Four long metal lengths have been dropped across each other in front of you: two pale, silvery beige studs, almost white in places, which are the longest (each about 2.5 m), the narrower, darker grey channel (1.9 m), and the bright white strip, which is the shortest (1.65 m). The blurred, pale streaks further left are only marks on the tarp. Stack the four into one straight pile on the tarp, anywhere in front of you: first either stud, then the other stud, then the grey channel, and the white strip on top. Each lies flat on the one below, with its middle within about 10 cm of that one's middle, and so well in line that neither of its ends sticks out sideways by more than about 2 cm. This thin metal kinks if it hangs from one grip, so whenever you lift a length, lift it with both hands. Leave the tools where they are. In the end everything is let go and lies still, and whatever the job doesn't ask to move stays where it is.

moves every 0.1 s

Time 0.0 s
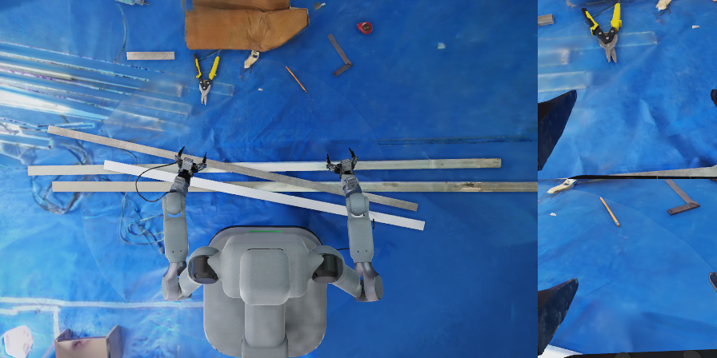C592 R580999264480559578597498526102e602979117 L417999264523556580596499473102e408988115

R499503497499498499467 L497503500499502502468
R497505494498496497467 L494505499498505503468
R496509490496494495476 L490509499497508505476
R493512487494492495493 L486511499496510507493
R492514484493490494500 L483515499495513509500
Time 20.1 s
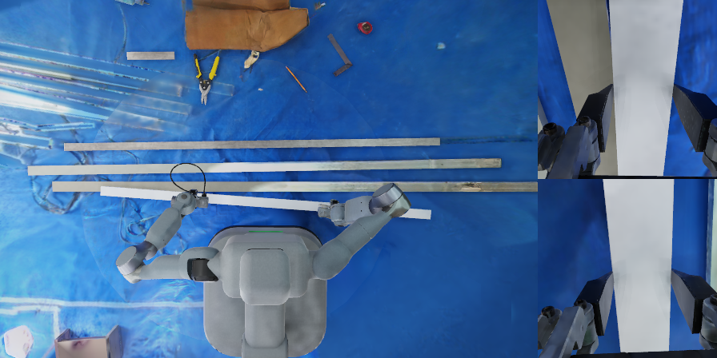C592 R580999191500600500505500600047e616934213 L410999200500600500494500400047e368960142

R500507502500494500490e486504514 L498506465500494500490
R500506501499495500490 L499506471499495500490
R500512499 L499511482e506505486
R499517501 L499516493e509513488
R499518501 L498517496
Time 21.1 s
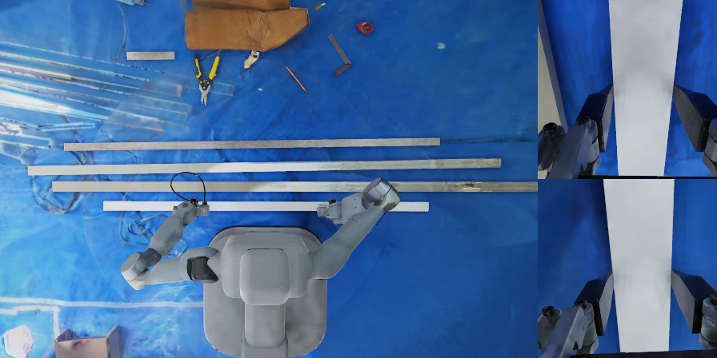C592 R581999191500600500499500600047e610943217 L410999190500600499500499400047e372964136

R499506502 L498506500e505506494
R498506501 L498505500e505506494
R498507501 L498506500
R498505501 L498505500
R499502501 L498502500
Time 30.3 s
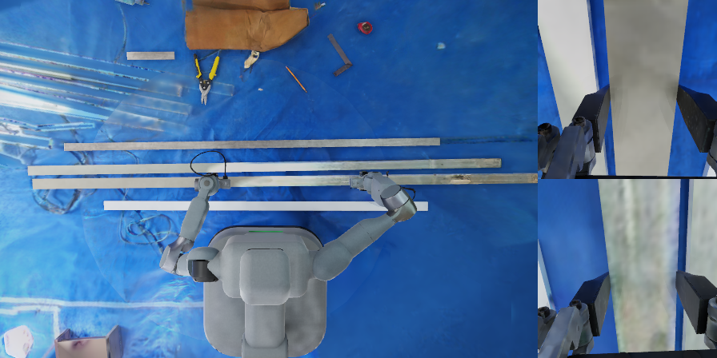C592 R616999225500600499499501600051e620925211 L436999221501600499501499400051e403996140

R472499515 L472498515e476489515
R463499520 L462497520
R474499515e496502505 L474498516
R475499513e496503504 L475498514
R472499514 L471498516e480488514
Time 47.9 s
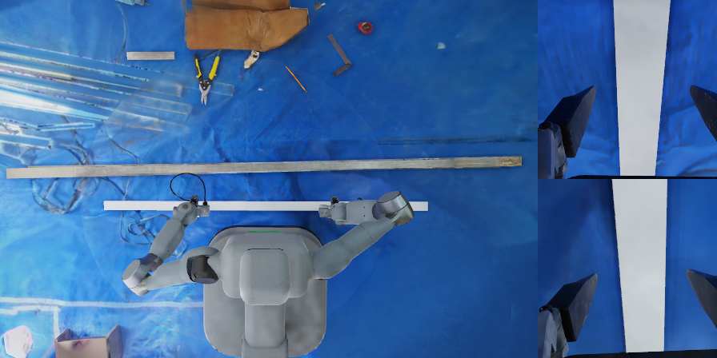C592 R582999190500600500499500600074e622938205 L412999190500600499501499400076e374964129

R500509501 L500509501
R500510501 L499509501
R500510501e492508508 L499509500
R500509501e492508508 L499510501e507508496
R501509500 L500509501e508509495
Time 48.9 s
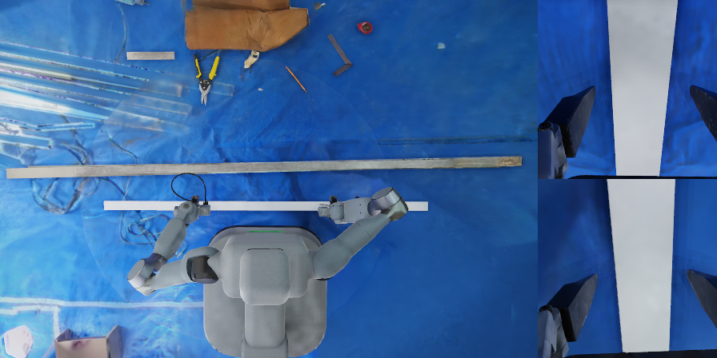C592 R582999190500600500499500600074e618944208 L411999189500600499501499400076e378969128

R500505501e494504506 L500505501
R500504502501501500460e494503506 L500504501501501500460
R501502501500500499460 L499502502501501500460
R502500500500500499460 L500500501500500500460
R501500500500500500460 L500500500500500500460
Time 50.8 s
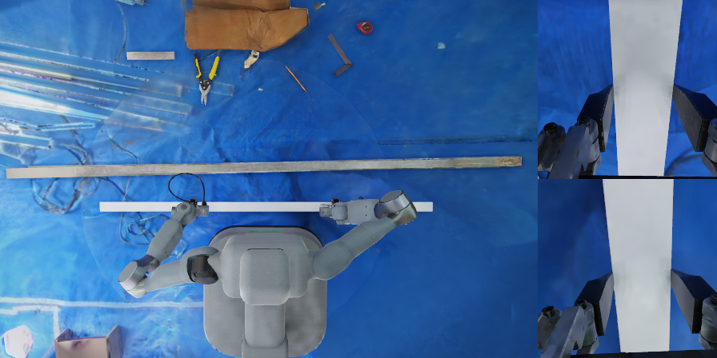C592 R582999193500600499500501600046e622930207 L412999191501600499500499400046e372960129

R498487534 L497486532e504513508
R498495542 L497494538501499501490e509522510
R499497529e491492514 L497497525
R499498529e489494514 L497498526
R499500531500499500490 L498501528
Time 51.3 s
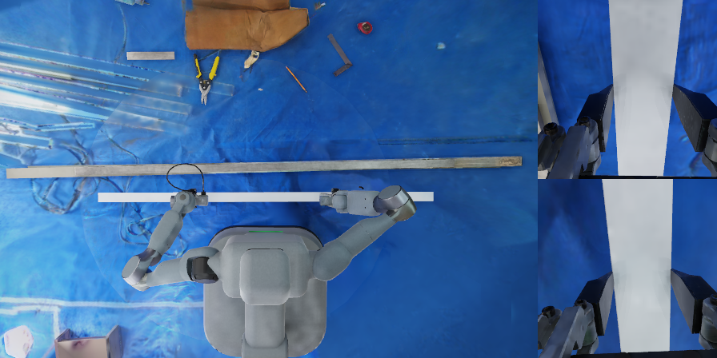C592 R581999206500600499500501600046e619925211 L411999204500600499501499400046e374966134

R499500543 L497499538
R498500530 L496499527
R498499528 L497499525
R499500531 L497500528500499500490e509517516
R498499544 L496499539e510518522
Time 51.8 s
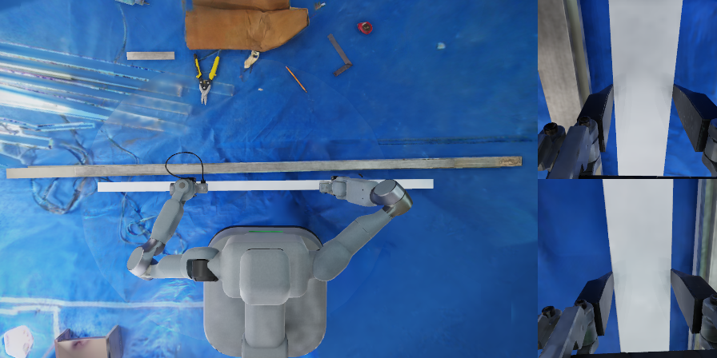C592 R581999221500600499499501600046e615923217 L411999218500600499502499400046e377973142

R498499530 L496499527
R498500529 L496499526
R498501531500499500490 L497500528
R498500538 L496499534
R499504531 L497504528
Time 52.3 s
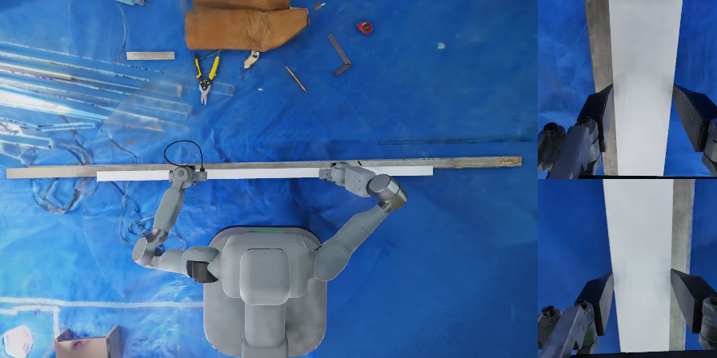C592 R580999236499600500498500600046e610923221 L410999232500600500502500400046e380979152

R499509523 L497509520e503504520
R499511517 L497510515e501501518
R498507512 L496506511
R499507508 L497507506
R500509505e500510499 L498508503
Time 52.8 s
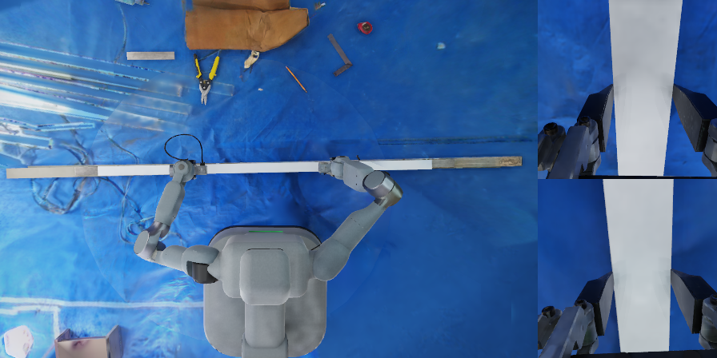C592 R580999242499600500497500600046e607927224 L410999237501600500502500400046e382981157

R500509503e500511499 L498509502
R499508504 L498507503
R499506503 L498505502e498497505
R499506503 L498505502e497497505
R499507503 L497506501
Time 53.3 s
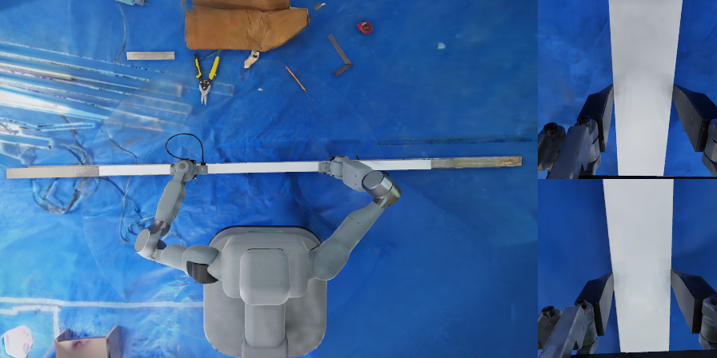C592 R580999242500600500497500600046e607930224 L410999237501600500502500400046e382981159

R499505503 L497505501
R499502502 L498502501
R499500502 L498501501
R499500502 L498501500
R499500502 L498501500
L498501500
L498501500
L498501500
L498501500
R500500501500500500538 L498501500500499500538
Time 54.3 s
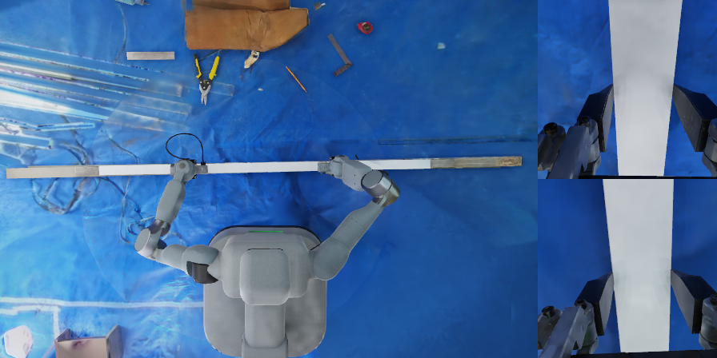C592 R580999243500600500497500600048e606931224 L410999238500600500502500400047e382981159

R500500501500500500538 L498501500500499500538
R500500500500500500534 L499500499500500500535
R499500498500500500515 L501499500500500500516
R499500498
hold
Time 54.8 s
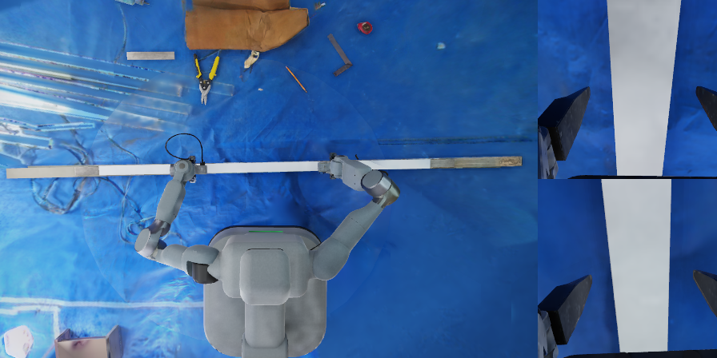C592 R580999243500600500497500600083e606930224 L409999237500600500503500400084e382981159

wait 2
R500493500 L501493501
R500487500 L501486501
R501477499 L499477501
R502472497 L499471499
R501465492 L500465493
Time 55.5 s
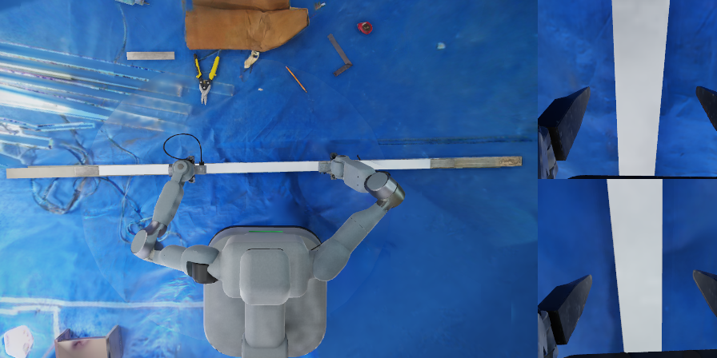C592 R579999243500600501498499600083e610923221 L409999237500600499503499400084e378977158

R501462487 L501462488
R500463478 L501463481e476468489
R500464473e523475473 L502464476e476463487
R500473475e519481477 L501473478
R498480481 L503481483
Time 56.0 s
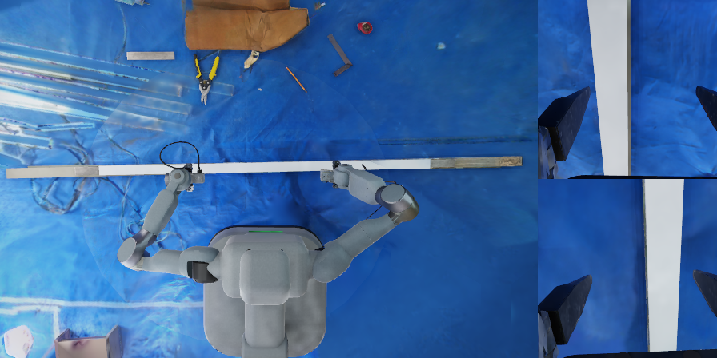C592 R580999233500600500498500600083e618911212 L409999228500600499503499400084e369964153

R499490491 L501491491
R500497496 L500497497
hold
R502500499
R502500499
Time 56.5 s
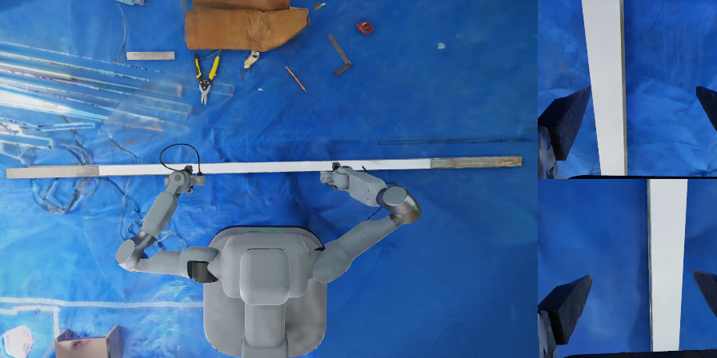C592 R579999232500600500497500600083e619909211 L409999226500600500503500400084e368961151

R502500499
hold
hold
hold
hold
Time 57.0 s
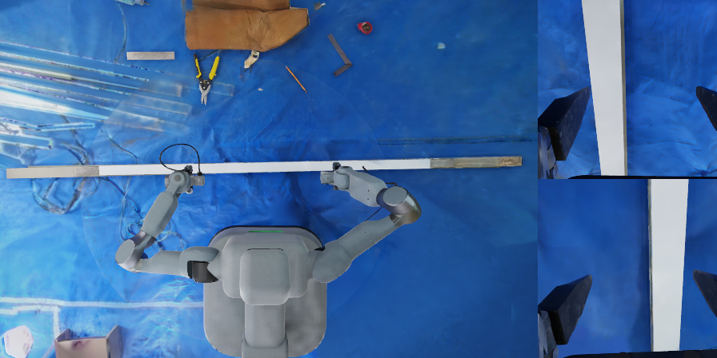C592 R580999232500600500497500600083e619909210 L409999226500600500503500400084e368961151

hold
hold
hold
hold
hold
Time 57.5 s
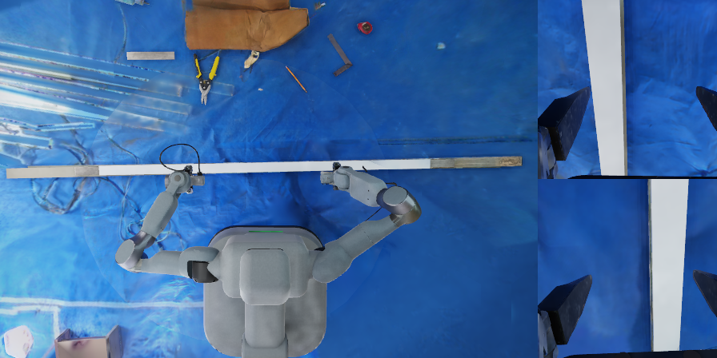C592 R580999232500600500497500600083e619909210 L409999226500600500503500400084e368961151

done
